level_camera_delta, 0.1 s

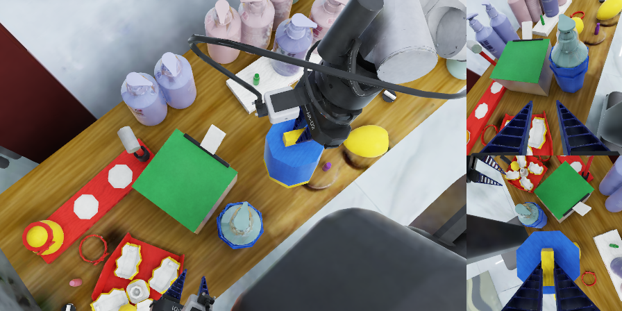R 107 780 196, -34 90 -27, -27 18 95, 16. L -74 934 -39, 16 57 80, 90 26 -36, 36. Camera 1135, 0 98 20, 100 0 0

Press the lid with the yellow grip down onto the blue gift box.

R479493471502483503484 L500500500500500500501
